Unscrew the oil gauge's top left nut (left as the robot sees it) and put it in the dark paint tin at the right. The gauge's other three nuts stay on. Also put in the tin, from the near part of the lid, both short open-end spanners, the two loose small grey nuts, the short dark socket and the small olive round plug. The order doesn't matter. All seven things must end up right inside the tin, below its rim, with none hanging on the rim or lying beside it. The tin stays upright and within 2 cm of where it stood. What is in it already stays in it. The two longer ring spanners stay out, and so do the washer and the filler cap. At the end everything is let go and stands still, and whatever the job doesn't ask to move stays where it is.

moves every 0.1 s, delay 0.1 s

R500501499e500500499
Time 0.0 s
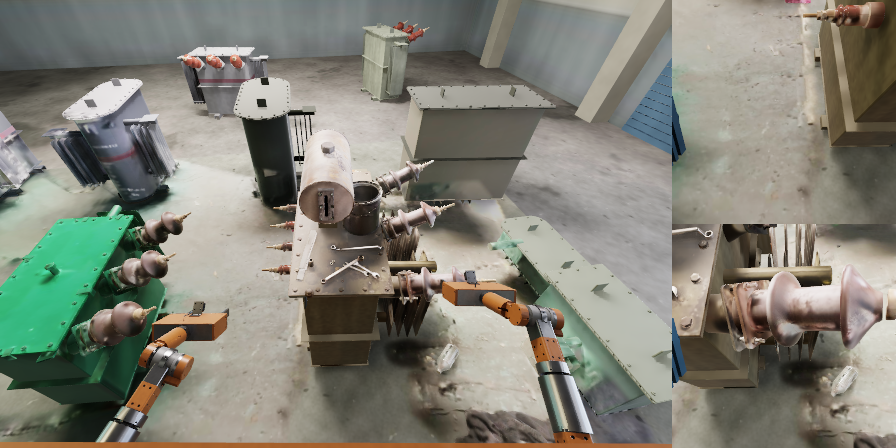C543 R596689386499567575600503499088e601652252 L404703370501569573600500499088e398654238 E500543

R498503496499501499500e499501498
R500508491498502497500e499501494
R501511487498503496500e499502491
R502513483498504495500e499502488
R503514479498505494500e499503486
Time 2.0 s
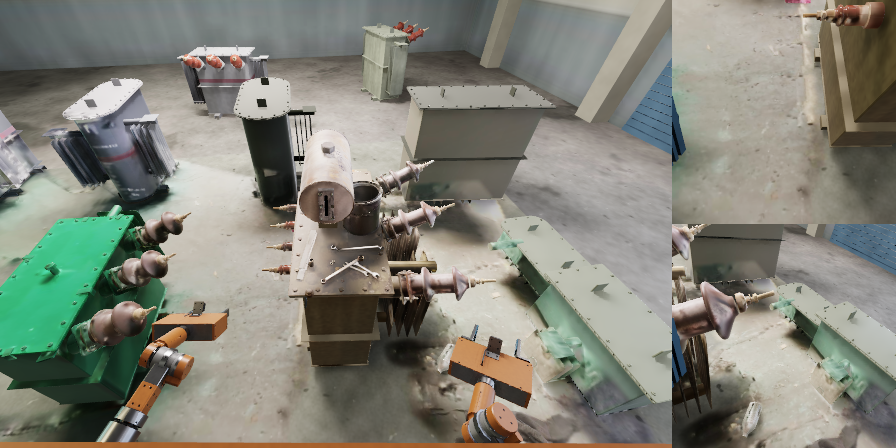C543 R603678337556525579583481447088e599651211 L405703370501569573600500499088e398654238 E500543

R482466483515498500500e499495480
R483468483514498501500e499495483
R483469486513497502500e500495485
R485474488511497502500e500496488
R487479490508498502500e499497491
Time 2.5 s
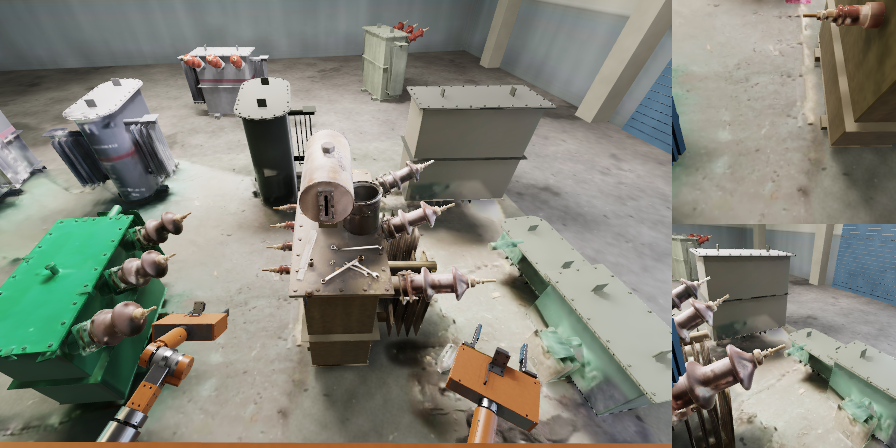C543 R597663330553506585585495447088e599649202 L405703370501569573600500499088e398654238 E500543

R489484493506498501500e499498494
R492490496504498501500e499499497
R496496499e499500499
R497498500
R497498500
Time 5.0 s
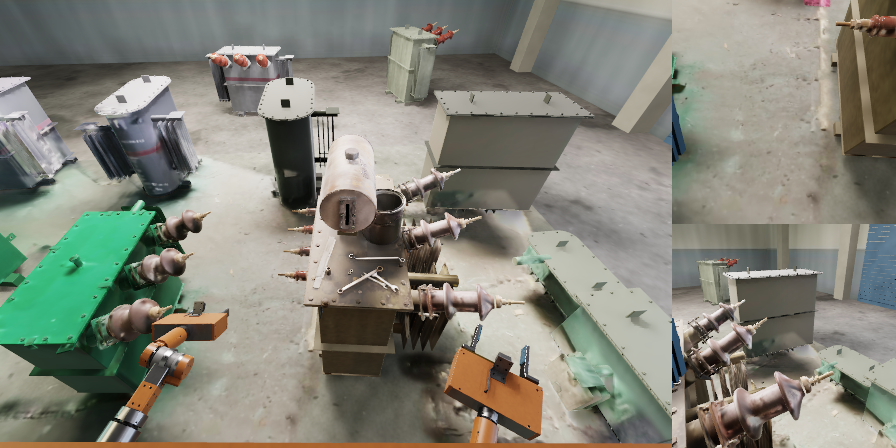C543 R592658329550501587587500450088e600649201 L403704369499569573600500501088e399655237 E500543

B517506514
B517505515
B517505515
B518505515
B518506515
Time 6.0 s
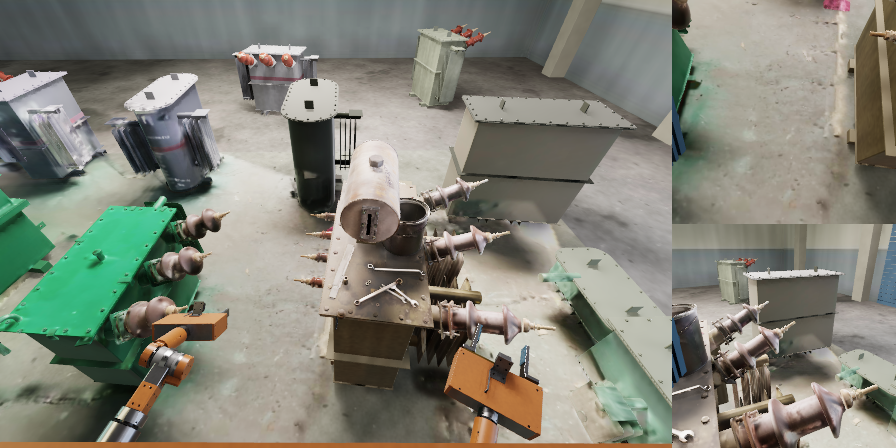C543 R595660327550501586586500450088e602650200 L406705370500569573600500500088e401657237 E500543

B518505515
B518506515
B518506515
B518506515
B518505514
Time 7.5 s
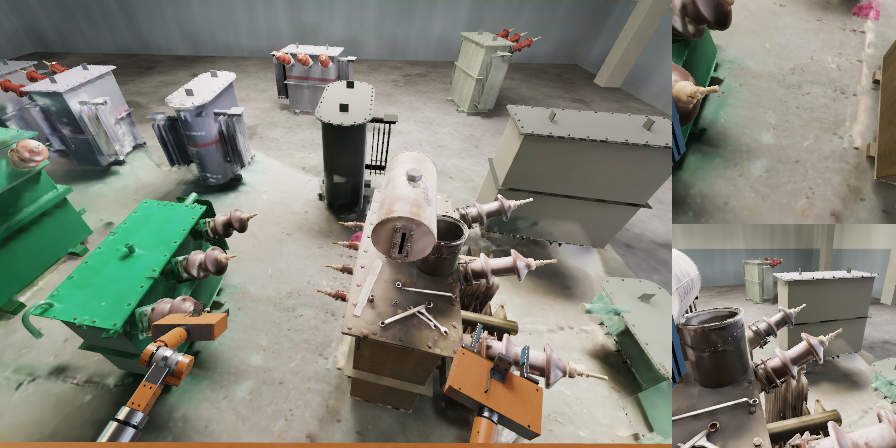C543 R598659328549501587587500451088e607650201 L408705367499569573600500502088e405656235 E500543

B518505515
B518505515
B518505515
B518505515
B518506514
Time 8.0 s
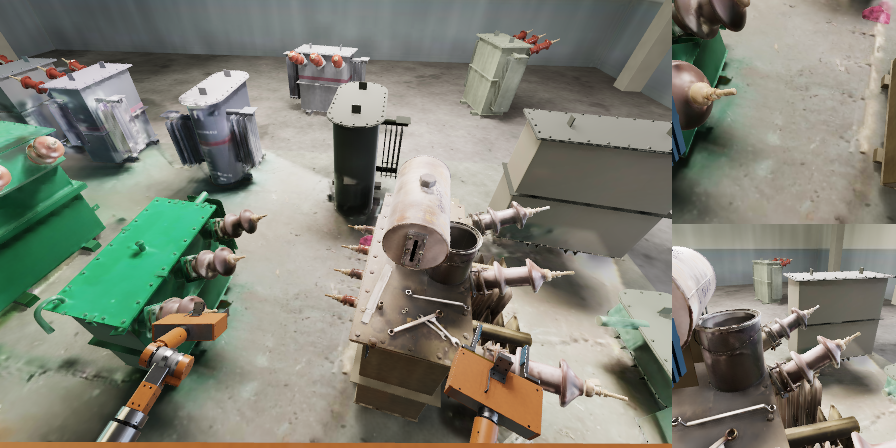C543 R590656331549501587587500451088e598646204 L400701371499569573600500501088e396652239 E500543

B518506514
B518506514
B518505515
B518505515
B518505515
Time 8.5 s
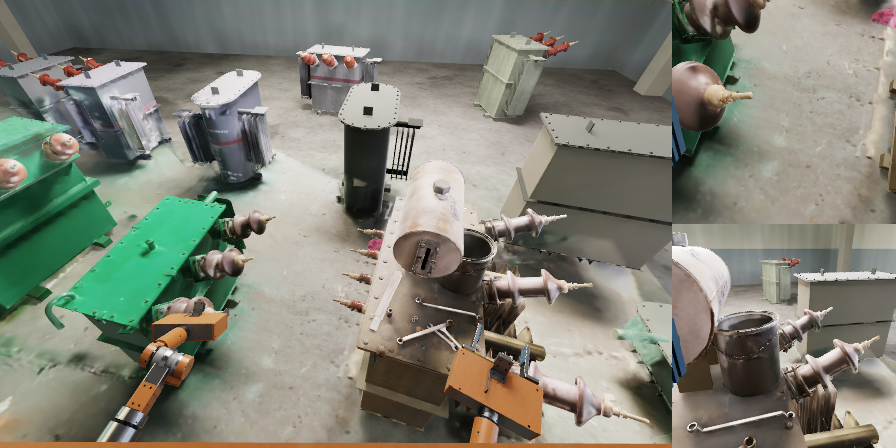C542 R594656326550501587587500450088e601646199 L404701367500569573600500501088e399653235 E500543

B518505515
B518505514
B518505515
B518505514
B517505515
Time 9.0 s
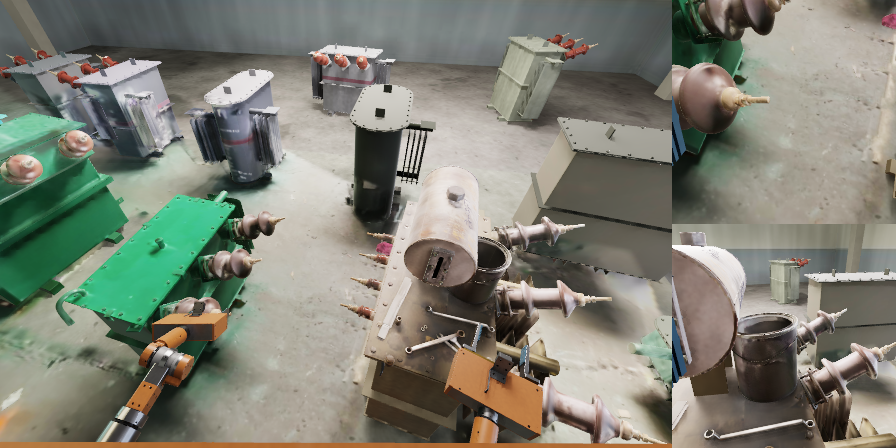C543 R594660326550501587587500450088e602650198 L405705366499569573600500501088e400657234 E500543

B517505515
B518505515
B518505515
B518506515
B518506515
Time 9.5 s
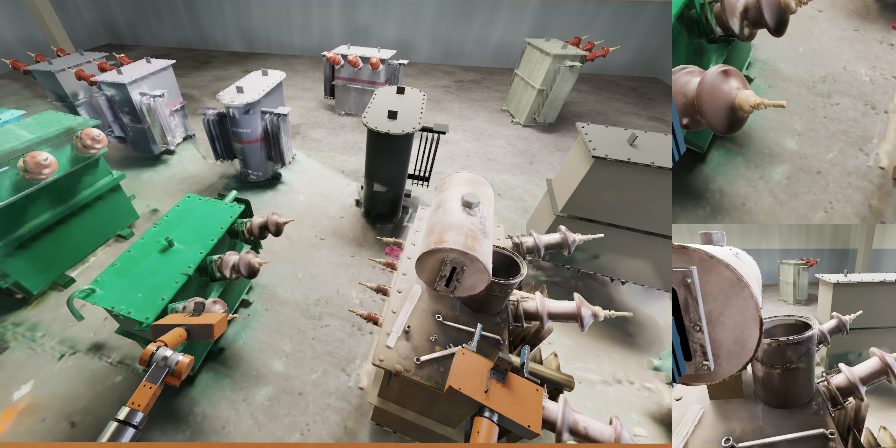C543 R591660326551501586586500449088e597650198 L402705368500569573600500500088e396657236 E500543

B518506515
B518505514
B518505514
B518505514
B518505515
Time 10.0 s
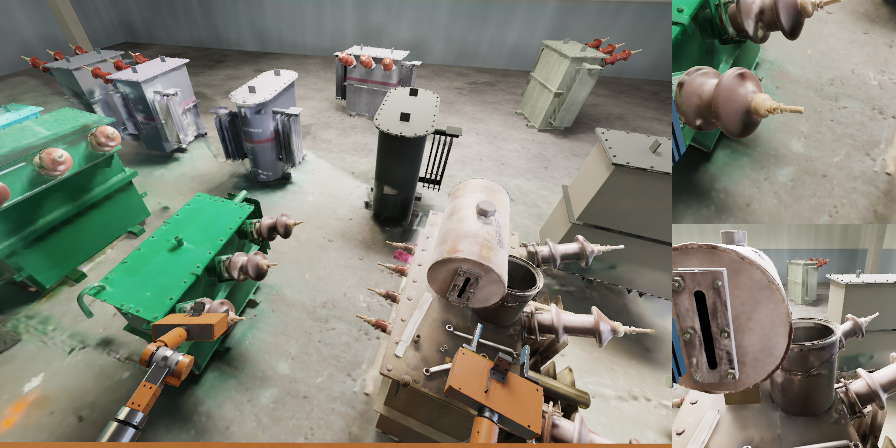C543 R593657327550501587587500450088e600648200 L403703368499569573600500501088e399654236 E500543

B518505515
B518505515
B518505515
B518505515
B518505515
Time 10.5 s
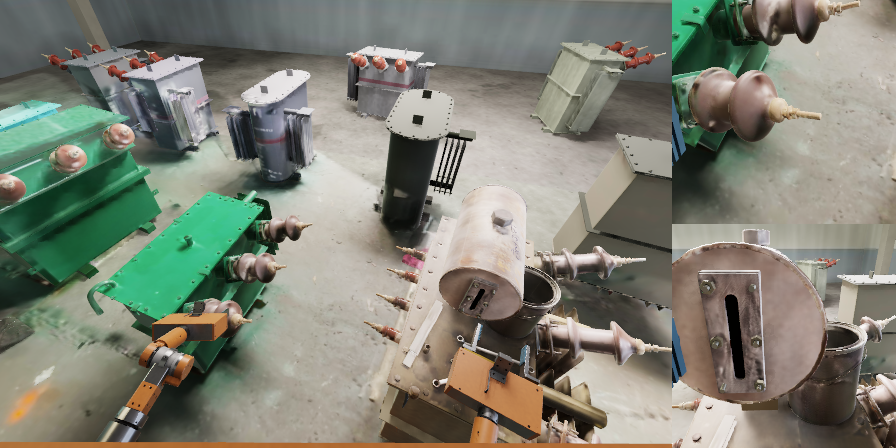C543 R596662326549501587587500451088e604653198 L406708365499569573600500501088e402659233 E500543

B518505515
B518505515
B518505515
B518505514
B518505514
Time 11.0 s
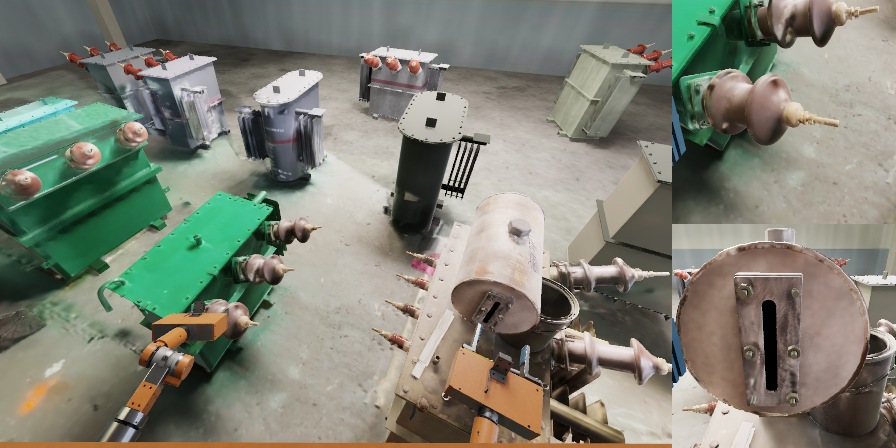C543 R593657328550501586586500450088e599647200 L404702370500569573600500500088e398653237 E500543

B518505514
B513504511
B508502507
hold
hold
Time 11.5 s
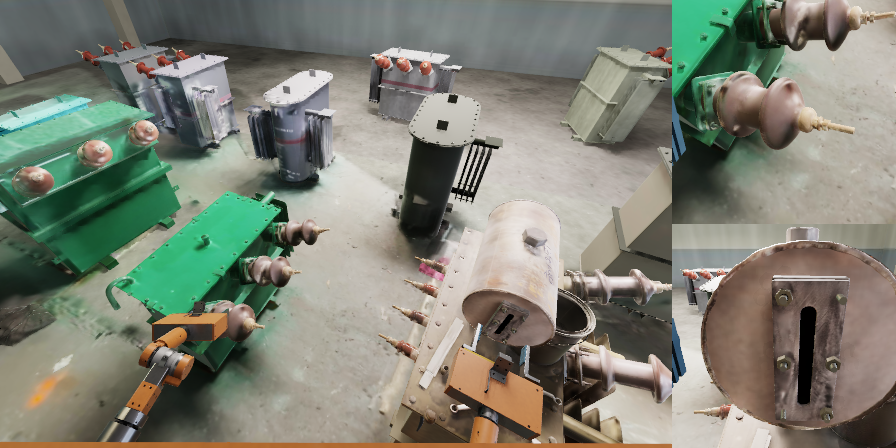C542 R597660328550501586586500450088e604650201 L408705370500569573600500500088e403657238 E500543

hold
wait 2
R501500502501500502500
R502500503502501503500
R504499506505501507487
R504499509507500512487
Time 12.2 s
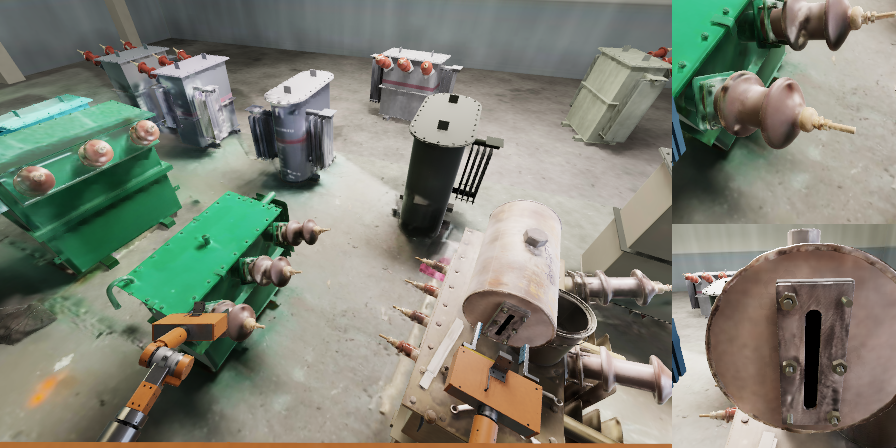C543 R595659329550500586586505450085e602650202 L406704370500569573600500500088e400656237 E500543

R504499510507500512482
R505499509507500511487
R504500507505500508494
R504500506505501507486
R504499506505501509487
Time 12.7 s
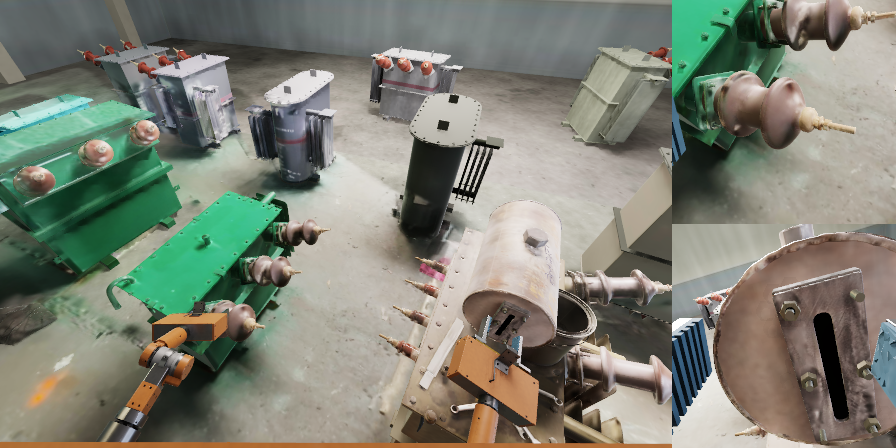C543 R597659333551500586583528451063e603651205 L406704370500569573600500500088e400656237 E500543

R503499506504500508494
R502500505504500505500
R503500504504500505487
R503500504503500506488
R502500504503500505494
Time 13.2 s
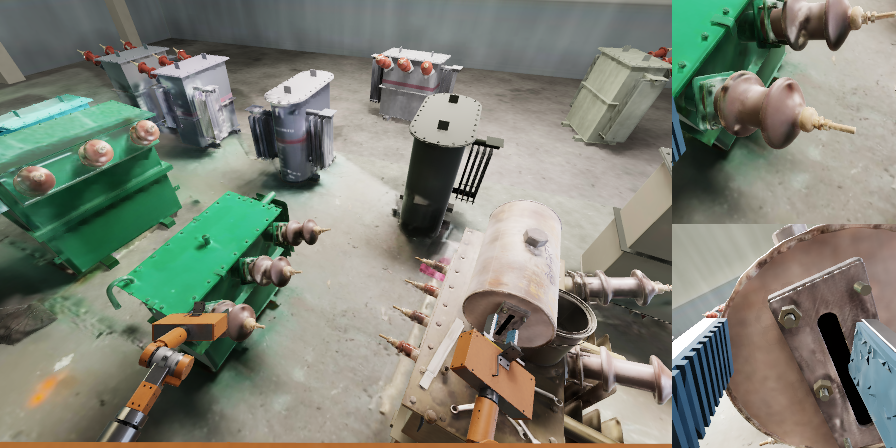C543 R599659336551500586578542454046e603652208 L406704370500569573600500500088e400656237 E500543

R502499504503500505500
R502500504503500505500
R502500503502500503500
R501500503502500503489
R502500503503500505489
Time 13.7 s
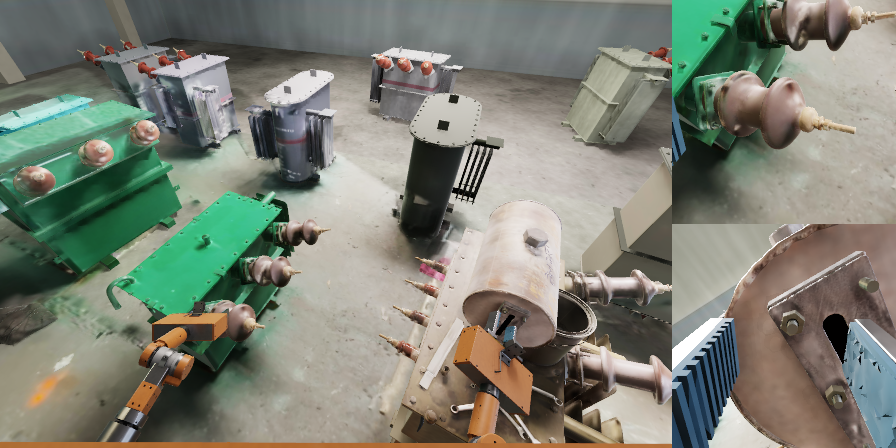C543 R600658338551500586574551456040e604652209 L406704370500569573600500500088e400656237 E500543

R502500504503500505495
R502500504502500504500
R502500503502500504500
R502500502502501503500
R502500503502501503495
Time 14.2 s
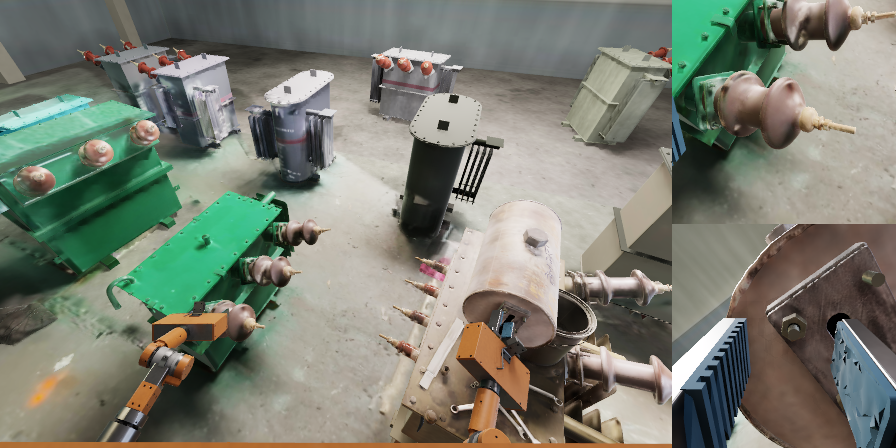C543 R601658340551500586569559459033e604653211 L406704370500569573600500500088e400656237 E500543

R502500504503500505495
R501500502502500503500
hold
hold
hold
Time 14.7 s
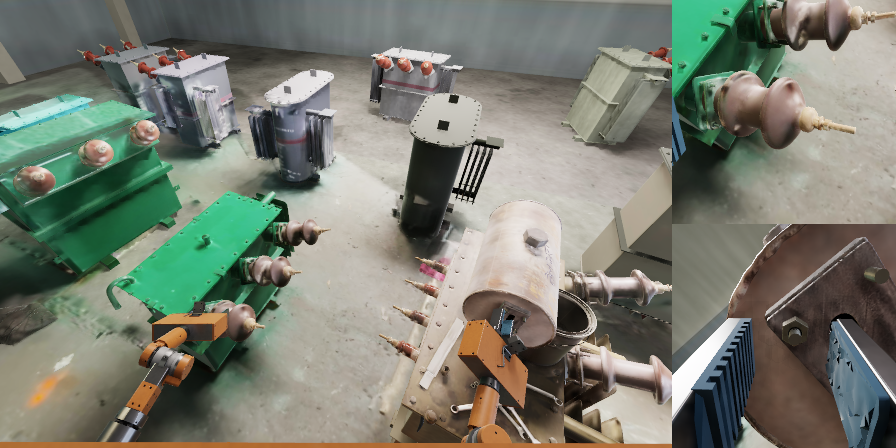C543 R601658341552500585566563460029e604653212 L406704370500569573600500500088e400656237 E500543

R501500502
R503500504
R505500506
R505501507
R504501506499499500500
R503500504
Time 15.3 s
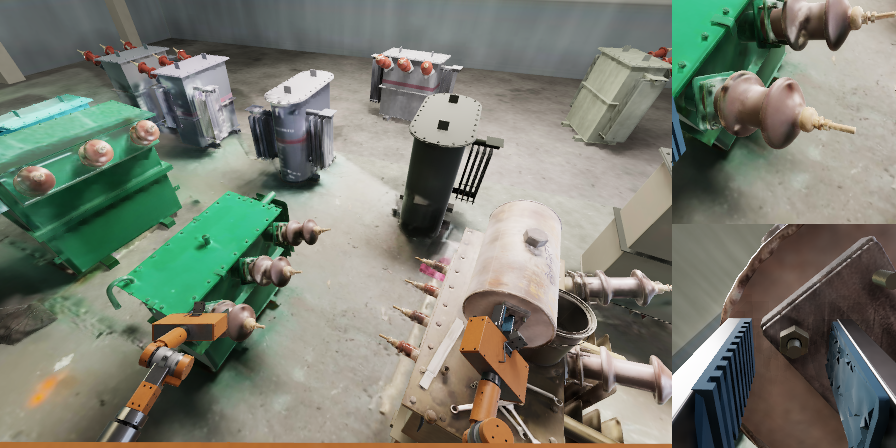C543 R603659343552500586566564460029e605653214 L406704370500569573600500500088e400656237 E500543

R503500503
R502500503
R501500502
hold
R500500500500500500479
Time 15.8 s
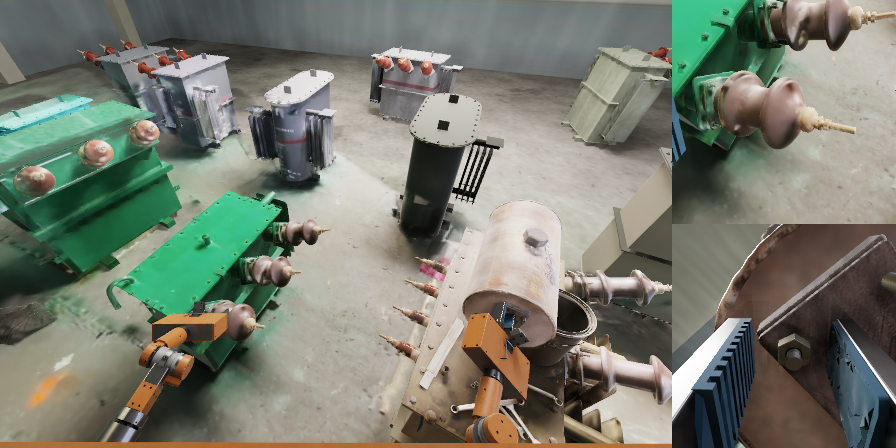C543 R604658345551500586566564460029e606653214 L406704370500569573600500500088e400656237 E500543

R500500500500500500479
R500500500500500500488
hold
hold
hold
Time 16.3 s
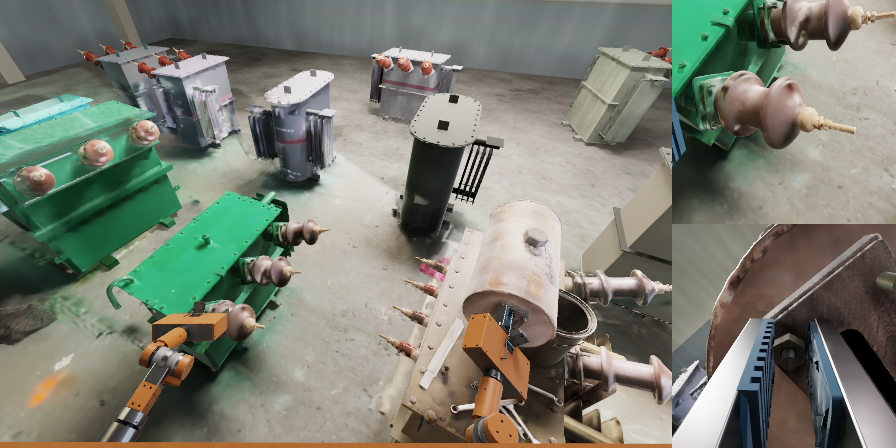C543 R604659345552501586566564460013e606653214 L406704370500569573600500500088e400656237 E500543

R500500500489500481504
R500500500478500462500
R500500500476500459490
R500500500475500459490
R500500500475500458504
R500500500476500458500
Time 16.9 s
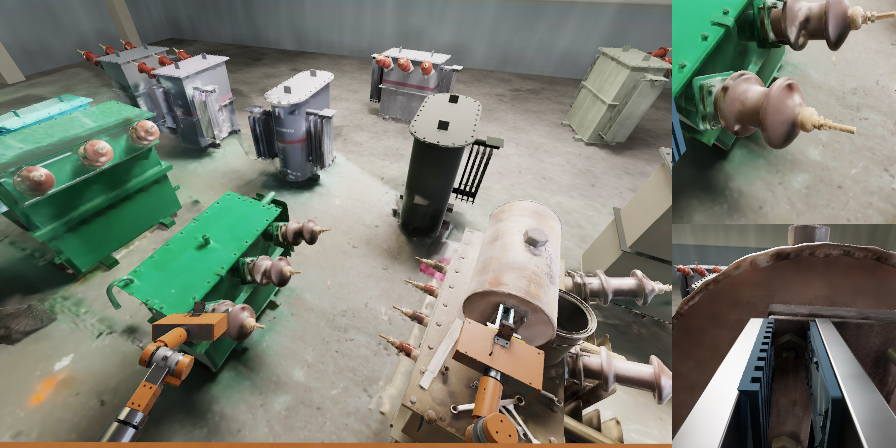C543 R604659345551501586585486449013e606653215 L406704370500569573600500500088e400656237 E500543

R500501500476500459490
R501500500475500459490
R501500499475500458504
R500500500475500459500
R499500498487500478490
